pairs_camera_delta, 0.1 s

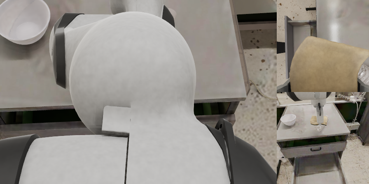R -2 -52 895, 0 45 89, -2 -89 45, 62. Camera 905, 0 -45 -89

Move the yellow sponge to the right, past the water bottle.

position x=+64 y=-6 z=+7 rotation rx=-0.1 ry=-2.5 rz=-4.9 grip=-5
